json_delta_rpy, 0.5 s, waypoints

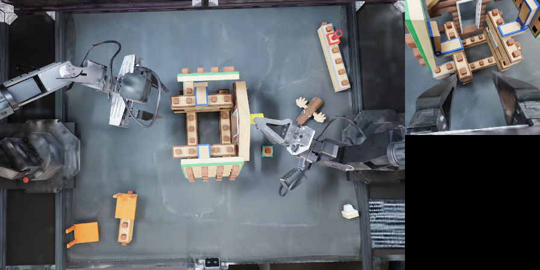R 63 -105 195, 38 93 0, 0 0 -100, 22. L 115 115 171, -19 -71 -68, -97 24 1, 57. Camera -8 15 856, 7 1 -100, -3 -100 -1

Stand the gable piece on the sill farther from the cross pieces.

{"right": {"position": {"x": 0.2, "y": 8.0, "z": 0.0}, "rotation": {"roll": -0.3, "pitch": 0.1, "yaw": 0.0}, "grip": 0.00}, "left": {"position": {"x": -0.1, "y": 0.2, "z": -0.3}, "rotation": {"roll": -0.1, "pitch": -0.1, "yaw": 0.2}, "grip": 0.89}}
